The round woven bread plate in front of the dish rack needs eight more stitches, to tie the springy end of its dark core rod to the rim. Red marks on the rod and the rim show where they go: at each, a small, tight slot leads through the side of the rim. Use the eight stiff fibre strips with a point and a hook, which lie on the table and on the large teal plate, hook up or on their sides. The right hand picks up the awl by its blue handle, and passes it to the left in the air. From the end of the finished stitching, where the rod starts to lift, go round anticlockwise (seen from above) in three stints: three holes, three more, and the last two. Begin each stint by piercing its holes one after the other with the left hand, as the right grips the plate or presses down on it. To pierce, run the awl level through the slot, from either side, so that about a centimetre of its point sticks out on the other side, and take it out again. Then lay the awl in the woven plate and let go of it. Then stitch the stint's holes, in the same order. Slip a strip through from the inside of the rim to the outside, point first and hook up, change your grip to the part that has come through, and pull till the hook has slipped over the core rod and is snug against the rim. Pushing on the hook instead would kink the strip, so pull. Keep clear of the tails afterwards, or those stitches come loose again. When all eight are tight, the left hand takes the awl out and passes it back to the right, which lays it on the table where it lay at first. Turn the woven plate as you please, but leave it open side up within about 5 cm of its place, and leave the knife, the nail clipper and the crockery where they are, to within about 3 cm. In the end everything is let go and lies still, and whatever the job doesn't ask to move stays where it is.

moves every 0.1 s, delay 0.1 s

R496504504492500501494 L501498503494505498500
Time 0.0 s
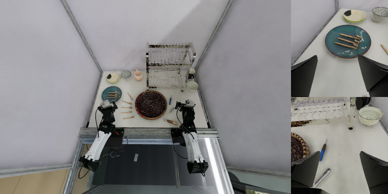C560 R577712356511510599599506488090 L409710358465506593593503535089

R492508507485501503494 L503497505488510497500
R489509511478501504490 L504493507483515496494
R488496515481503506494 L510484509484519493494
R490485518485505507490 L517482511485523491492
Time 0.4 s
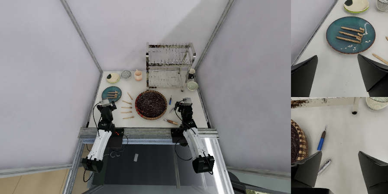C560 R574721357509538592599504489079 L406711359469523592595507530084

R490485519486506508494 L520484512485525491500
R489491518484505507490 L521485511484525492494
R488499515481505507494 L520484511485525493500
R488503513479505507490 L519481510485525494494
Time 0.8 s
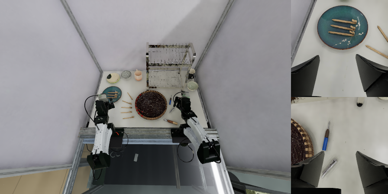C560 R571720362509555583599507485068 L409710361488545589599502512078

R487504511477504507493 L516481509486524494500
R485503511477504507489 L514481508486523494494
R483504509476503507493 L513482507485523494500
R483507507476503507490 L513483506485523494494
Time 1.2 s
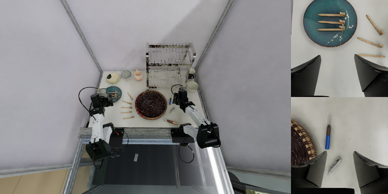C560 R568724367508575566598507480056 L412708364508562578600496494071

R483506506475502507494 L512483505485522494500
R487503502482502506500 L510485501491517496500
R488503501483502506494 L509486500491515496500
R489502499484502505494 L508487499492514496500
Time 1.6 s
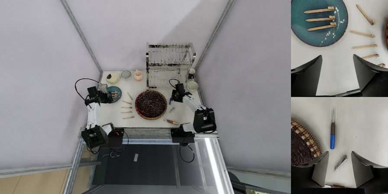C560 R564726370504586551597508478050 L413706366521572566597489480068

R489501502484502505495 L507486502491513496500
R492500502488502504500 L505487501495510497500
R494500499489502503494 L506487499495509497493
R494499499489502503494 L506487499496509497493
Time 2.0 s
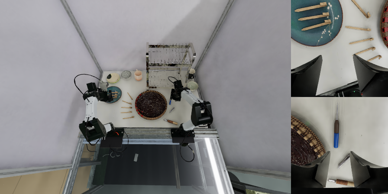C560 R561728370501593537597509477043 L414705367530578555595484472066

R492499503488503503500 L505485503495510496494
R492500503487503503500 L505486503494510496500
R494500500489503503500 L506487501495509496500
R496498497492502502500 L506488499498507497500
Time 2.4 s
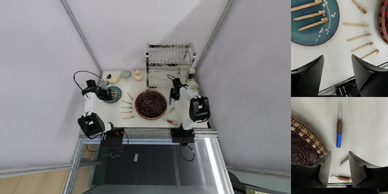C560 R559730373499596528597508476039 L414704368535582546592480467061

R498496496496502502500 L506489498500505497500
R499495497498502501500 L506489499502503498500
R499494500 L505488501503503498500
R500494500 L504488502503502498500
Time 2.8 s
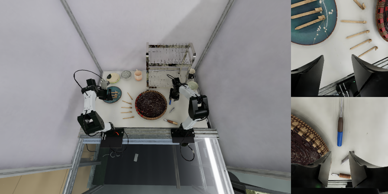C560 R559730372498597525597509475039 L415704367536583543591478465061

R500495501 L503489502503502498500
R500496501 L503492501502501499500
L502496500
hold
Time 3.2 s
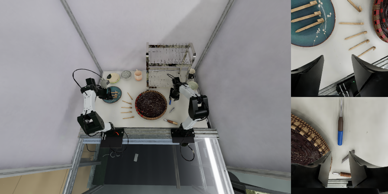C560 R559729372498597524596509474039 L416702368538581544590478463061

hold
hold
hold
R499503501500500500495
R499506500500501500495
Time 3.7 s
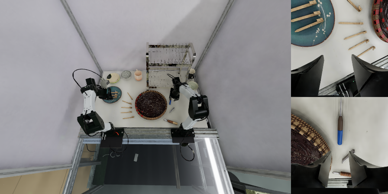C560 R559729372498597524596509473037 L416702368538581544590477463061

R498509500
R498511499
R498514499
R498517498500501500500
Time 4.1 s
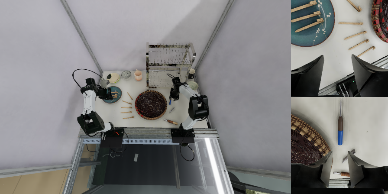C560 R559729372498597525596509472034 L416701368538581544590478463061

R498520497
R499520496499502499495
R498520497499501499495
R498519498
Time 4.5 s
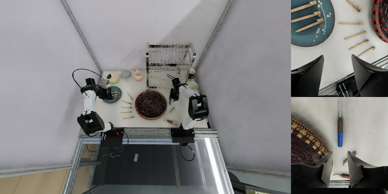C560 R559732372498597524595510470030 L416701368538581544590478463061

R498519497500501499500
R498519497
R497518496
R497518497
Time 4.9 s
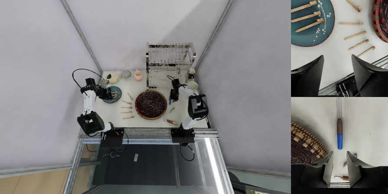C560 R558735371498597524594510469030 L416701368538581544590478463061

R497519497
R498519497
R498519497
R499519497
